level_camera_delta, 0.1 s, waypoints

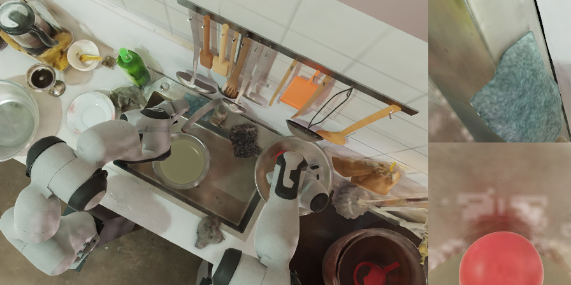R 293 1353 110, -15 86 48, 96 0 30, 78. L -129 1393 315, 63 73 26, 63 -68 39, 78. Camera 1629, 0 99 15, 100 0 0

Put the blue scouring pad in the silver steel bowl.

R500503501500500500500 L513513509501497496500
